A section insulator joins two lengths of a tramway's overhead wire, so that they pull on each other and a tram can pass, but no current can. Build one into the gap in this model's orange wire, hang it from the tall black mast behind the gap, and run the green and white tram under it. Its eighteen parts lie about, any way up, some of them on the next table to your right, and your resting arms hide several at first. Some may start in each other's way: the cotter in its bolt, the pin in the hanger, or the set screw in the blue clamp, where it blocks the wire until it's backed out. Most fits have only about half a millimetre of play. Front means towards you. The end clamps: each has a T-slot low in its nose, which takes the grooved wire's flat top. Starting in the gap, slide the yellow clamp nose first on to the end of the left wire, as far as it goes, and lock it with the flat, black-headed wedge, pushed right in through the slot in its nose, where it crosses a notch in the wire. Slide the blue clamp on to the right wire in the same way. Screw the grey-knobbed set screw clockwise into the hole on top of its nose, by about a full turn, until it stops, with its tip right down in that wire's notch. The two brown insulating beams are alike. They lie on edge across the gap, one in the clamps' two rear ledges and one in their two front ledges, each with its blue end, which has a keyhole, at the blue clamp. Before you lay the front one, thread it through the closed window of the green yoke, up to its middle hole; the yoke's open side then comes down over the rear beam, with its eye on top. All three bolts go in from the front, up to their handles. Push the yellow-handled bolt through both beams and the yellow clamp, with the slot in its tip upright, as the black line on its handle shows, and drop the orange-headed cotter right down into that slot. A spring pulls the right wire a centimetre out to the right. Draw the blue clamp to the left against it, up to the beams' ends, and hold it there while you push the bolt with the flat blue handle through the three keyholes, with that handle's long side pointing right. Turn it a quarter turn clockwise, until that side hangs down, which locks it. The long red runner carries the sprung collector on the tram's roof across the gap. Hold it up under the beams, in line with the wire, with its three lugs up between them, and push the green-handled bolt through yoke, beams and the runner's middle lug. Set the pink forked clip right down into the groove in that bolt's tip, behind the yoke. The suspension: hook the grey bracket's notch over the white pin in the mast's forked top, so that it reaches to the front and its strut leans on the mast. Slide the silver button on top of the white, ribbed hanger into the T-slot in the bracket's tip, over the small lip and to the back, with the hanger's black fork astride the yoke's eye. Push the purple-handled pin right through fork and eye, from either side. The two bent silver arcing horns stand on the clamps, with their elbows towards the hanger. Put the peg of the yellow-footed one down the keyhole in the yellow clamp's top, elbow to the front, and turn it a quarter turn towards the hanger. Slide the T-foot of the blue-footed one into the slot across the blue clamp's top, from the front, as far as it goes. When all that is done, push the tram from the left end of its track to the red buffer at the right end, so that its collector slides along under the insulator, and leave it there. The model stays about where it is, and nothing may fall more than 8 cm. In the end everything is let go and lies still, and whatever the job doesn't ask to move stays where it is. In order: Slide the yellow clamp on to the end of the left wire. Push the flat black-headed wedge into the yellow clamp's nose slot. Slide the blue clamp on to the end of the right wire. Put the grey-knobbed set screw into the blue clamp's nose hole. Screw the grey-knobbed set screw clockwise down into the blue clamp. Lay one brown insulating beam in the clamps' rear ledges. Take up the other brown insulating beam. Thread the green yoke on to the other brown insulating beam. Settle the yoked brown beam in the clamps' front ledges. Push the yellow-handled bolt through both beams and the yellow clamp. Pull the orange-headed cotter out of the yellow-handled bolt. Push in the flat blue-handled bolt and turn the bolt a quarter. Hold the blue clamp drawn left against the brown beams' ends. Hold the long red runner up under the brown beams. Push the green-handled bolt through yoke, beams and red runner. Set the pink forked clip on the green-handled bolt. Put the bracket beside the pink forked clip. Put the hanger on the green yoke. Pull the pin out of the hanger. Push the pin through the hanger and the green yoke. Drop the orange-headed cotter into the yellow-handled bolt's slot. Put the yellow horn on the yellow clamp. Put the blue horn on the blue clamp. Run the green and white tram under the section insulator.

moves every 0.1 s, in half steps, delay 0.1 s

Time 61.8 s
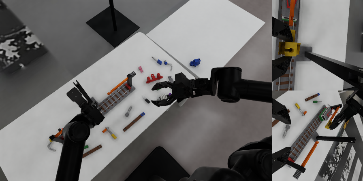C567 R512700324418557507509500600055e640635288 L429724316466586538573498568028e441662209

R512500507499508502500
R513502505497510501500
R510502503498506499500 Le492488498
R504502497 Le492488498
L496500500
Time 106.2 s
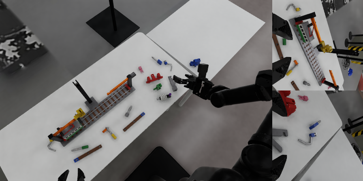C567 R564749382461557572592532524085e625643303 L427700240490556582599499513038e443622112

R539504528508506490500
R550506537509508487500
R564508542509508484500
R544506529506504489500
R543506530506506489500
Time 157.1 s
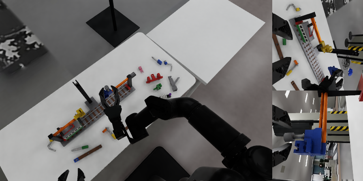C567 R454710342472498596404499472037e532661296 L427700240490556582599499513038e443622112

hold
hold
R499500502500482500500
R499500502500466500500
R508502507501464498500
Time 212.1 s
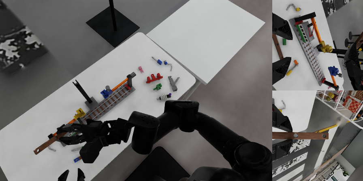C567 R417673272406534496475437574017e550683291 L427700240490556582599499513038e443622112

hold
R499510506503502499490e502500501
R495532529510510499490e506498506
R496564562520520497490e515498510
R503592591531528497490e524498515
R515608609541532495490e529498518
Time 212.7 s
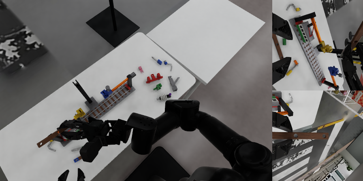C567 R417680281406533509483430570017e552683293 L427700240490556582599499513038e443622112

R531612618550532496490e535498519
R546604619556528499490e539496521
R561592613558524498490e543496521
R570576598560518499490e540494519
R568558576556512501490e536494518
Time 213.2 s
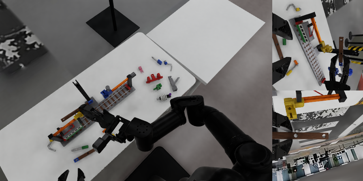C567 R427702310413518546498406533017e560682297 L427700240490556582599499513038e443622112

R562548557547506501490e532494513
R549532536537502500490e525496509
R531520519522502498490e515496506
R512508507510500499490e505498503
hold
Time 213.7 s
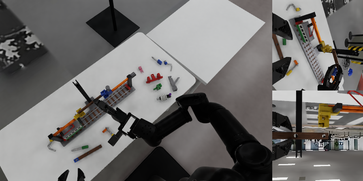C567 R439710321415501553500400501017e567681300 L427700240490556582599499513038e443622112

hold
hold
hold
R493502508
R487504516
R477504529
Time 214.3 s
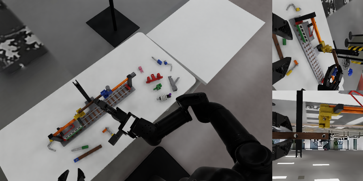C567 R439711322415500553500400500018e567681300 L427700240490556582599499513038e443622112

R470500534
R478498527
R485506519
R486514513
R490510510
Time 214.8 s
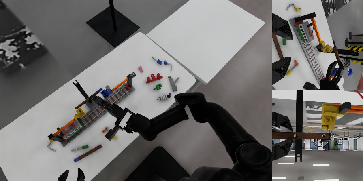C567 R434713328415500553500400500018e563681300 L427700240490556582599499513038e443622112

R495512504
R498514499
R499518497
R499516497
R499510497
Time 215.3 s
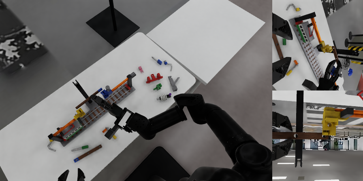C567 R433716329415500553500400500018e562682299 L427700240490556582599499513038e443622112

R501512498
R499514497
R499512497
R498506499
hold
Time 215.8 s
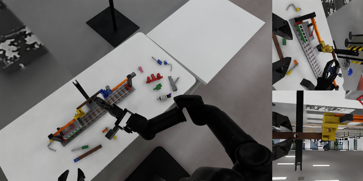C567 R433719329415500553500400500018e562683297 L427700240490556582599499513038e443622112

hold
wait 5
R501500498
R502502496
R503506495497500501490
R501508494
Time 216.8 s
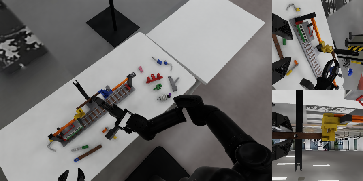C567 R433719329415500553500400500018e562683297 L427700240490556582599499513038e443622112

R501508494
R500508496
R501510498
R501512498
R499510497
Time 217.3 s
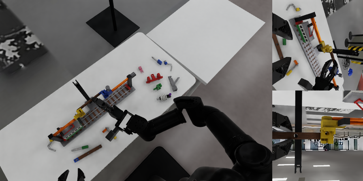C567 R433721327415500553500400501018e561684296 L427700240490556582599499513038e443622112

R497508496
R496504495
R496502495
R497502496
hold
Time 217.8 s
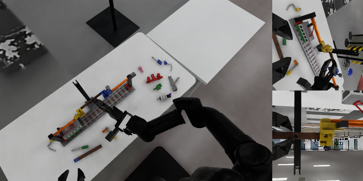C567 R433722327415500553501400501018e561685295 L427700240490556582599499513038e443622112

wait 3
R499500497500500500514
R499500497500500500511
R501500498500500500509
hold
hold
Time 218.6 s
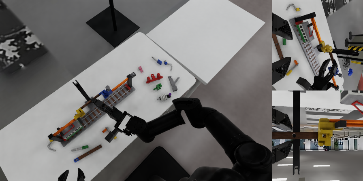C567 R432722326415500553501400501026e561685295 L427700240490556582599499513038e443622112

R503500504
hold
R508500498
R516500493
R521502486
R519502486
R517502486
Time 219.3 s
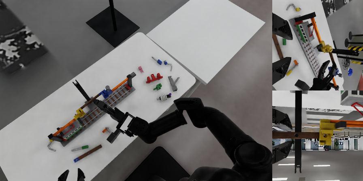C567 R436722325416500553500400501027e563685295 L427700240490556582599499513038e443622112

R513500489
R511500492
R511500492
R512500491
R512500491
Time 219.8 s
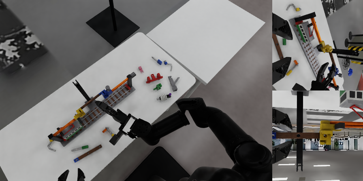C567 R439723323415500553500400501027e565685296 L427700240490556582599499513038e443622112

R507500495
hold
hold
hold
R511494501497500501500 L501504503497504501500
R522488505 L502508505494506503500
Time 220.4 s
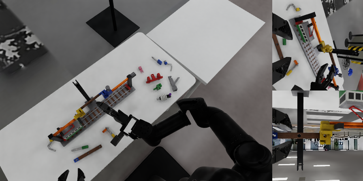C567 R440722322415500553501400501027e567685296 L427701240490557582599499513038e443622112

R541476513491502500500 L500516512489512508500
R555466516486502501500 L500520516486516508500
R537470511490502501500 L498510512490510506500
R538472510488500500500 L498510512490510506500
R548466508485500503500 L499518513486514508500
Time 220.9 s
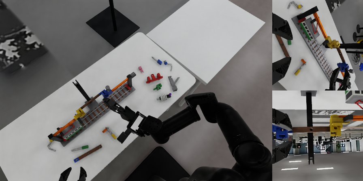C567 R450717324416504554500400509027e578681301 L428706241495565576600504503038e439627116

R562460520485502503500 L501520519485516510500
R559462514483502502500 L501520519484516509500
R561460513481502501500 L501520519484516509500
R560458512480502503500 L498518520485516510500
R560458512480502503500 L499520518484516509500
